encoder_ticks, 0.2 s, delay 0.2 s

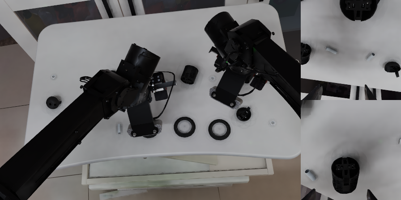R joints 34 124 120 -72 18 -114, 424 -102 62, 27 -19 -94, 56 83 0, 55. L joints -30 88 81 -48 -14 145, 356 143 111, 45 -3 -89, -15 98 -11, 50. Camera 0 11 849, 40 14 -90, 5 -99 -13
2432,3462,3411,1226,2251,749,55,1704,3052,2968,1498,1892,3695,50

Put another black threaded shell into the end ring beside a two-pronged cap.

2432,3462,3411,1226,2251,749,55,1734,3104,3061,1408,1945,3906,50
